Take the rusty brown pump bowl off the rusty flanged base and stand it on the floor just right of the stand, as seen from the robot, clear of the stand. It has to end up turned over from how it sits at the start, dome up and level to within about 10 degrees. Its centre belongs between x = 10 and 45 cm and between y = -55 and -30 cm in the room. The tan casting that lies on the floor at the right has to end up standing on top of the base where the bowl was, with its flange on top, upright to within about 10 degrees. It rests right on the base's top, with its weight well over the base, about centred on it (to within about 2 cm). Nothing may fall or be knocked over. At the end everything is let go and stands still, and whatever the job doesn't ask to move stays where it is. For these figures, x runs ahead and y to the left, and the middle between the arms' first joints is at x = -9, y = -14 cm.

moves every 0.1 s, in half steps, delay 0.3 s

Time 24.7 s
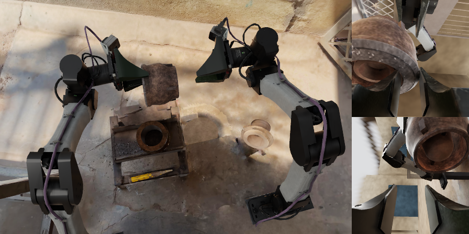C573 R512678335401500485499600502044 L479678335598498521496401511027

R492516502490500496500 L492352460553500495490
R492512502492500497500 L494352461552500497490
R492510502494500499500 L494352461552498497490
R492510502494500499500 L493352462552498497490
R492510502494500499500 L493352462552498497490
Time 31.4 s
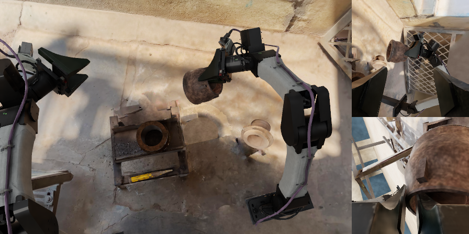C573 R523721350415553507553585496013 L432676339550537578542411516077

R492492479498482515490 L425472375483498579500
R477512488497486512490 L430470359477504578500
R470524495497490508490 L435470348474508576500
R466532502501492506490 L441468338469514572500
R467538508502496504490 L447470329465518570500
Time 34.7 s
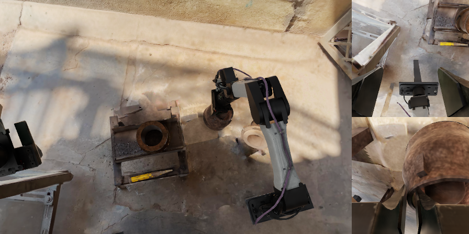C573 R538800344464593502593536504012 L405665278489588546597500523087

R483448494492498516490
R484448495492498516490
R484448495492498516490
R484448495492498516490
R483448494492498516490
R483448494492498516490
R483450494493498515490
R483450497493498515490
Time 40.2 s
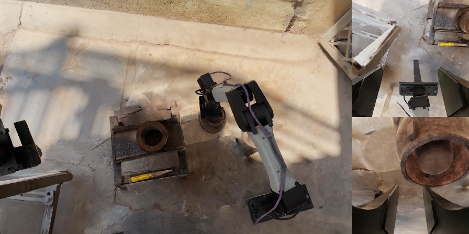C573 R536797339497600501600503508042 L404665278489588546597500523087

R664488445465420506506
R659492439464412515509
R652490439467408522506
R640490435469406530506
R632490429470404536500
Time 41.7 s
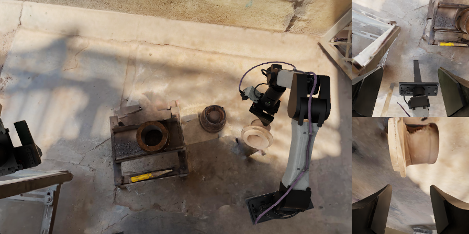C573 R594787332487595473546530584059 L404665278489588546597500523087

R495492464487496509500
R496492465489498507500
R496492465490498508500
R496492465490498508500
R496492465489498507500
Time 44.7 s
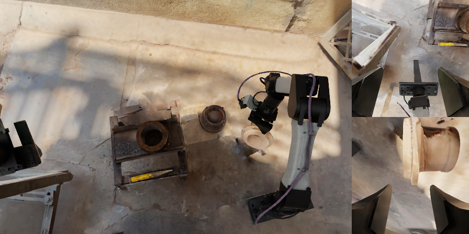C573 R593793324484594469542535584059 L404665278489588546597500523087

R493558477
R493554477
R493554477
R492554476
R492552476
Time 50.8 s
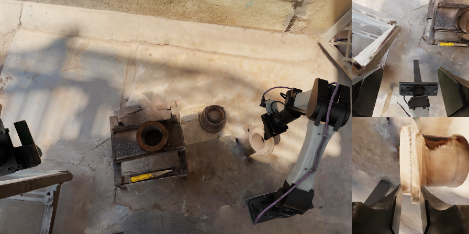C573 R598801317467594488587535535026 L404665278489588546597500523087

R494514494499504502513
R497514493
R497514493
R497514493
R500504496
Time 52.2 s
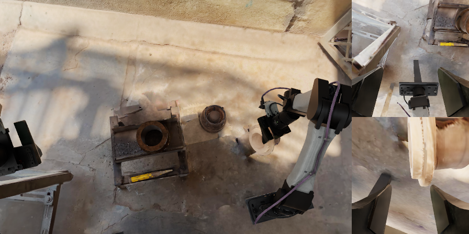C573 R596792313484598488590520538060 L404665278489588546597500523087

R518482532542520406500
R521492534543524404500
R522508533543522402500
R524528515537520400500
R521528516543512402500
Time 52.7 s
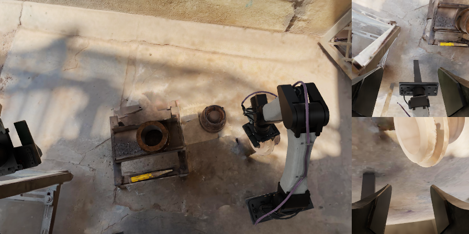C573 R590788310532595501586470541060 L404665278489588546597500523087

R519514514549504403500
R516496512553494413500
R511488512553486420500
R513476513544484438500
R512472515536484450500
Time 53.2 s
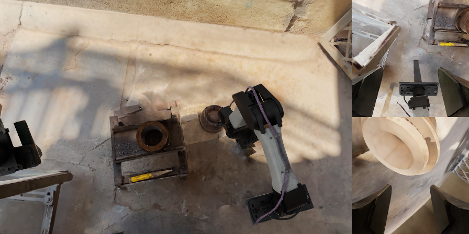C573 R588798311574565515560425527060 L404665278489588546597500523087

R515468514525490464500
R512472515517492473500
R512476510510494480500
R510480506506494483500
R510482506505494484500
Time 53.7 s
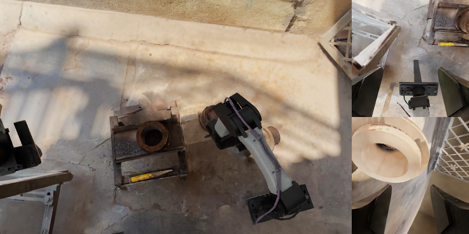C573 R588798312585543529541410515060 L404665278489588546597500523087

R510484506503494483500
R508484505503494483500
R508484505503494483500
R510484504502494485500
R510486504502494485500
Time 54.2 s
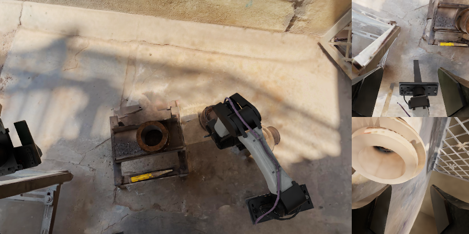C573 R589798313586542530540409514060 L404665278489588546597500523087

R510486504502494485500
R510486504502494485500
R510486504502494485500
R510486504502494485500
R510486504504494486500
R507490504502494489500
R502492504501496494500
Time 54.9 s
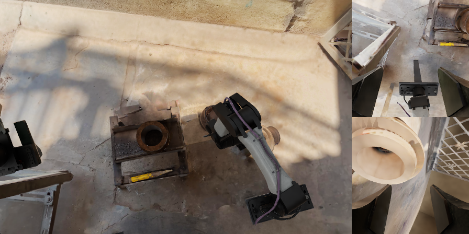C573 R589797313587540530538408514060 L404665278489588546597500523087

R501494503
R502496501
hold
hold
R508504505
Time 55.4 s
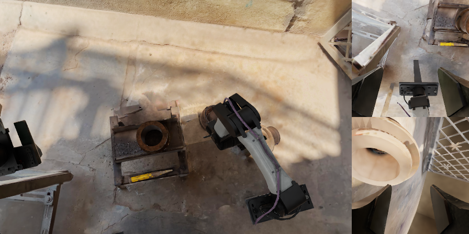C573 R590796313587537532534407513060 L404665278489588546597500523087

R517512511501496498500
R532522517
R542528524503494499500
R549528524
R545524526
R528516527506496501500
R519510531509496501500
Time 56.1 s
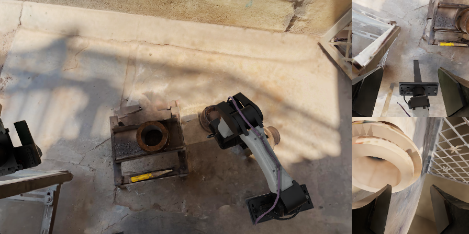C573 R595799315587536533533407515060 L404665278489588546597500523087

R518508528509496501500
R521508520507496500500
R524506515
R519504512
R516502515507500500500
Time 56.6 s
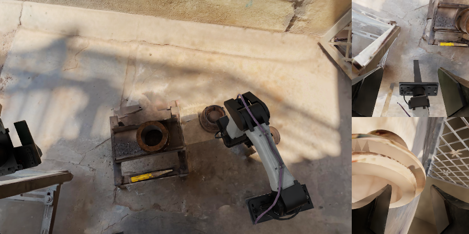C573 R600802318586537534533407516060 L404665278489588546597500523087

R516502515507500500500
R518502513507500500500
R514502511506500501500
R508500510506500501500
R505498508506500501460
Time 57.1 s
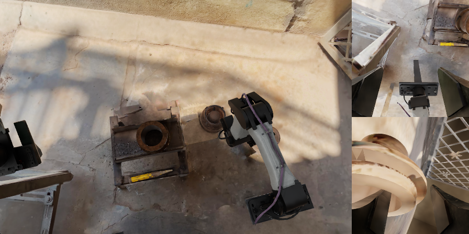C573 R603803319587536534533407517060 L404665278489588546597500523087

R504498505506500501460
R504498505509500501460
R502498508512502503460
R502498508512502503460
R503498507512502503460
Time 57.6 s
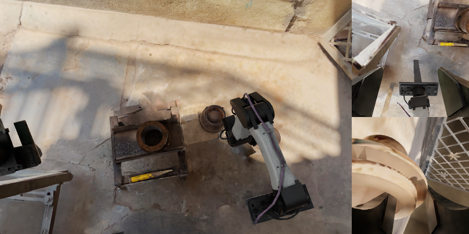C573 R603804319587537534531407520041 L404665278489588546597500523087

R502498508512502503490
R502498508512502503490
R502498508512502503490
R502498508512502503490
R502498508512502503490
R502498508512502503490
R502498508512502503490
R502498508512502503490
R502498508512502503490
R502498508512502503490
R502498508511502502490
R502498508511502502490
R501500510508502503490
R501500510508502503490
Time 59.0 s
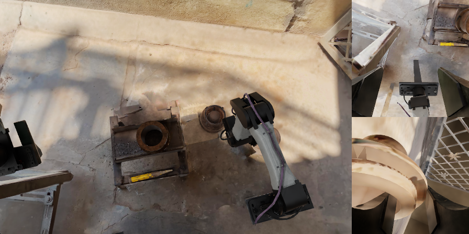C573 R604803319586536535532407519041 L404665278489588546597500523087

R501500510508502503490
R501498510508502503490
R501500510508502503490
R501500510508502503490
R501498510508502503490
R501498510508502503490
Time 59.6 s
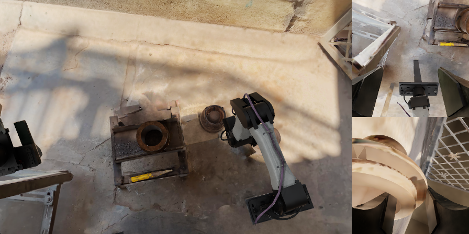C573 R604803319586536535532407518041 L404665278489588546597500523087

R501500510508502503490
R501500510508502503490
R501500510508502503490
R501500510508502503490
R501500510508502503490
R499496509506502501490
R500494507506502501490
R502476508507502497490
R505458508506502490490
R506440509506502487490
R507420516506502483490
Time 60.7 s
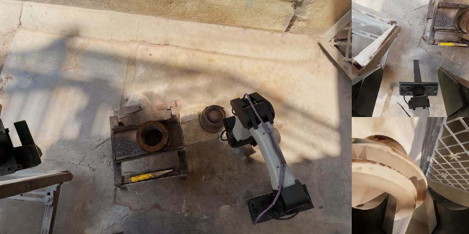C573 R604803319586536535532407518041 L404665278489588546597500523087

R507400519505504477490
R507380523502504471490
R508358524503504462490
R511338528504504453490
R516310531507504443490
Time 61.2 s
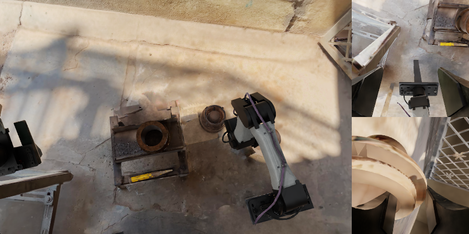C573 R604803317584541535538409516040 L404665278489588546597500523087

R518288532510506435490
R515274536512506432490
R512266538511506429490
R497268550515504431490
R484272556516502432490
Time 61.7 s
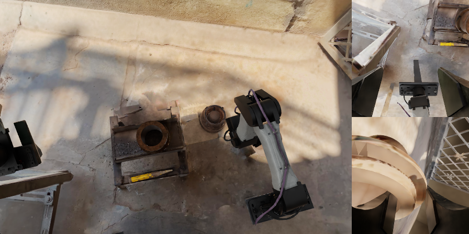C573 R603793317583544535540410518040 L404665278489588546597500523087

R463282566520498442490
R445290572520492449490
R433292581522492457490
R426290584524490466490
R426286576525492471490
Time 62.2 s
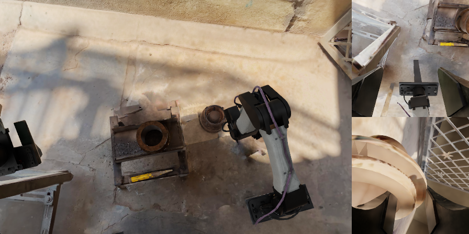C573 R598778323583541537537409517040 L404665278489588546597500523087

R428282566523492474490
R433278550519492474490
R439276537517492473490
R445270524516492475490
R449264520516492475490
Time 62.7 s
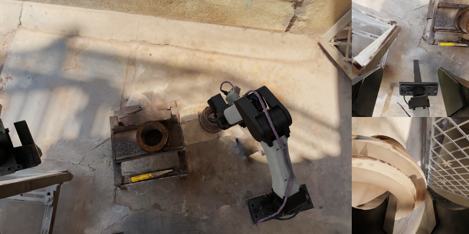C573 R581765333577547544546412512040 L404665278489588546597500523087

R455258512517492477490
R460252508518492478490
R466248498518490478490
R472246487517490480490
R483248478516490479490
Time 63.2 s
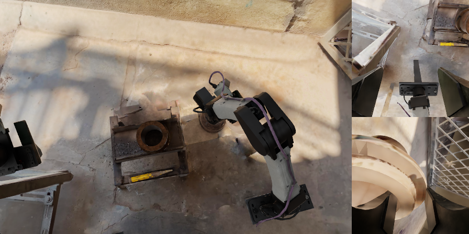C573 R567750332572554543554417514039 L404665278489588546597500523087

R492248467513492480490
R492256467513490480490
R492262467512488481490
R472278480513480487490
R454290490513474494490
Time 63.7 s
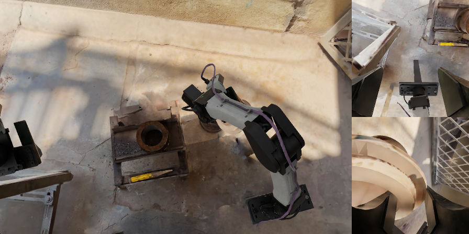C573 R556732326568560543561422513039 L404665278489588546597500523087

R426304501515466502490
R409314506518462509490
R399320507518458513490
R395330505516456512490
R397338499516454512490
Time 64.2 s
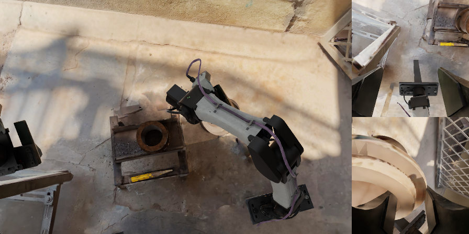C573 R539720324556567549568429519039 L404665278489588546597500523087

R394346495516454512490
R393354490515454517490
R386352485517454522490
R383346479520456529490
R379340474523456535490
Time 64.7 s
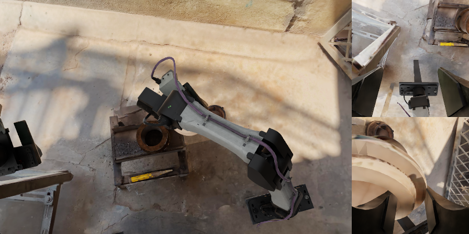C573 R512710322531575558571441538039 L404665278489588546597500523087

R386348471520458536490
R394358469516460538490
R410384474509468534490
R421404479505474534490
R435418487502480530490
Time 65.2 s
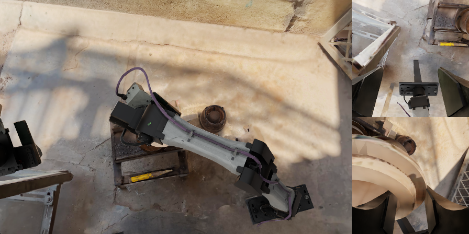C573 R489706313508581559564451559039 L404665278489588546597500523087

R444424491501484529490
R451414495504488531490
R455400496506490532490
R460380501511490535490
R461366506514492537490
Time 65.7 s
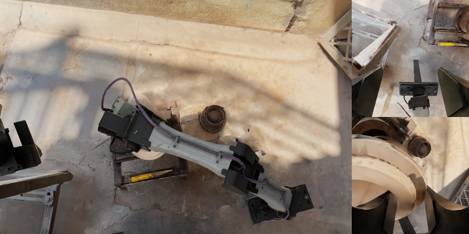C573 R482717308505587548556458571039 L404665278489588546597500523087

R462362507517492537490
R464360508517492537490
R464360508517492537490
R464360508517492537490
R464360508517492537490
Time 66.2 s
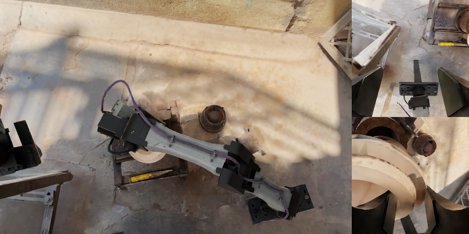C573 R482720307505589546556459573039 L404665278489588546597500523087

R464360508517494537490
R467364508517494537490
R472376506516496534490
R481386504514496530490
R482388503514498530490
R482388503514498530490
R481398504514498527490
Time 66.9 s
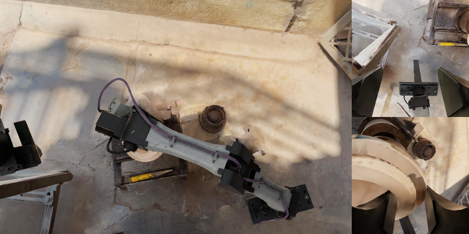C573 R479717308501588547555460573039 L404665278489588546597500523087

R479408508512500526490
R476420508511500524490
R475430510511500521490
R472440511509500520490
R471450512510500518490
R472458511508500517490
R471460512508500517490
R468458513508500517490
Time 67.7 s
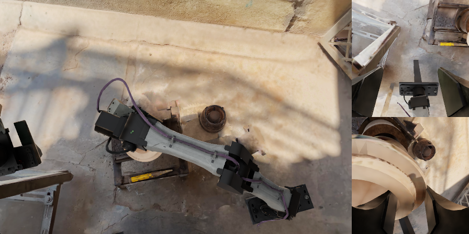C573 R479718308502588547555460573039 L404665278489588546597500523087

R465456514510500518490
R472458515503498518490
R483462513496498518490
R494476517483498520490
R499492516471498520490
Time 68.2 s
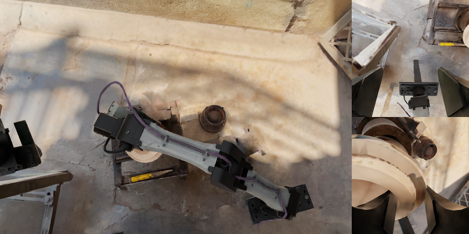C573 R478724308505589546553459574039 L404665278489588546597500523087

R507506516461498520490
R513516513457498520490
R512522510457496520490
R513526506458494518490
R512530500458494518490
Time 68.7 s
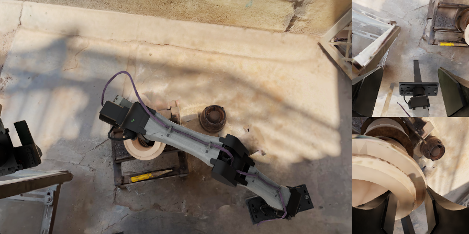C573 R480726312500595532556474579039 L404665278489588546597500523087

R512534496455492519490
R511534490457492516490
R510534485461492513490
R507526478469492509490
R503520473476492504490
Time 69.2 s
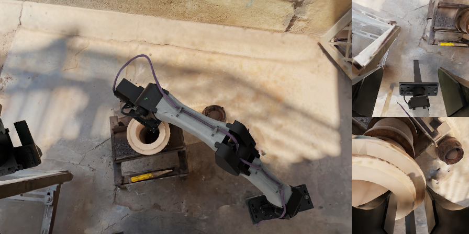C573 R482731317489599512558496581038 L404665278489588546597500523087

R503518473480492502490
R504518474480494502490
R503516473480494502490
R504516472480494502490
R503518473480494502490
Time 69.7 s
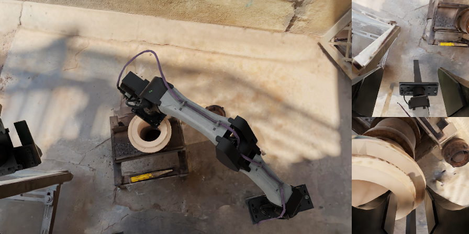C573 R483732317487599508558501581038 L404665278489588546597500523087

R504518474480494502490
R505530470478494501514
R504544467478496498500
R505550465476496497512
R508556465477500495500
R508556465477500495512
R511556464475500494512
R512552465475500494508
R510552466475500494500
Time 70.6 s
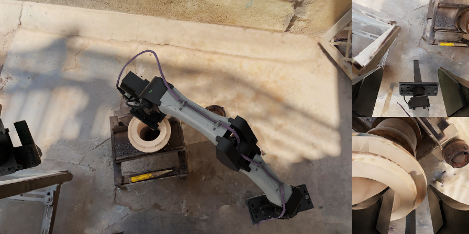C573 R482733317486599507557502582055 L404665278489588546597500523087

R511552464475500494500
R510552466475500494500
R509544468479500496500
R509538468479500496500
R510518469481498500500
R513496468483498504500
R524464466487498506500
R534428465489498510500
R552390466493500512500
R568378467493500512500
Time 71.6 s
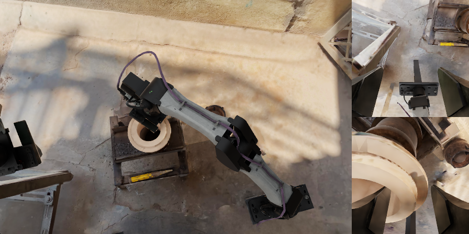C573 R484733316487599506557503582062 L404665278489588546597500523087

R580392463490500505500
R587414455485498498500
R574450454482496491500
R562474454481496488500
R545500458480496490500
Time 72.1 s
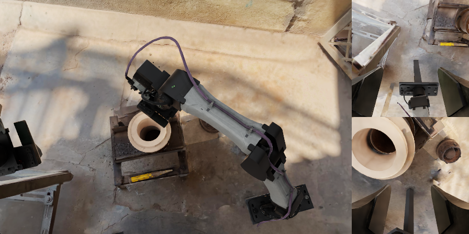C573 R492706317476596516558501581062 L404665278489588546597500523087

R532510464480498490500
R526514467481498493500
R520516468481498493500
R518516471483498494500
R518516471482498496500
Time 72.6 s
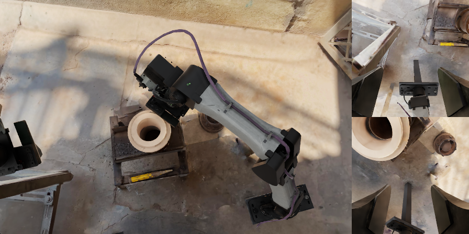C573 R498700314478596515558501582062 L404665278489588546597500523087

R517516473482498496500
R517516473482498496500
R515516472484498495500
R516516470484498495500
R516516470482498496500
R516516470482498496500
R515516469483498497500
R515516469483498497500
R516516470483498497500
R514514471483498497500
R513514472483498497500
R513514472483498497500
